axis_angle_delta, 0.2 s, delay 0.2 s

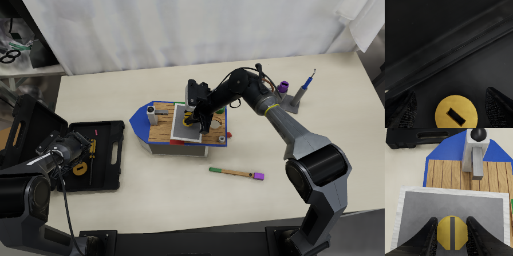R 364 -4 218, 2 63 -78, 100 -4 0, 25. L 279 419 76, 8 50 -86, 89 -42 -16, 65. Camera 0 -11 866, 45 0 -90, -3 -100 -1

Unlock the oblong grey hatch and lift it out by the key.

right position: -9.8 1.2 3.2; rotation: -0.97 0.05 -0.24 3.0; gripper: 0.0
left position: 0.0 0.0 0.0; rotation: 0.55 0.73 -0.40 0.1; gripper: 6.5
